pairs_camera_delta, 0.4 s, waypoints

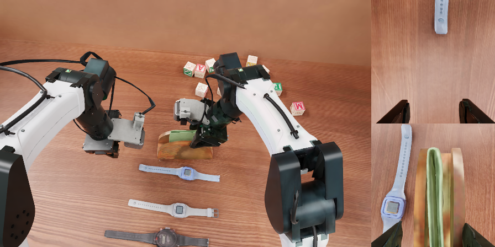R 22 30 798, -53 47 71, 0 -84 55, 48. L -172 58 775, 14 52 84, -7 85 -51, 37. Camera 805, 2 -50 -87

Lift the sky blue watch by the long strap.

R: position x=-5 y=-6 z=-9 rotation rx=+1.4 ry=+0.2 rz=+0.1 grip=-48 | L: position x=+0 y=+0 z=+0 rotation rx=+0.0 ry=+0.1 rz=-0.1 grip=-1
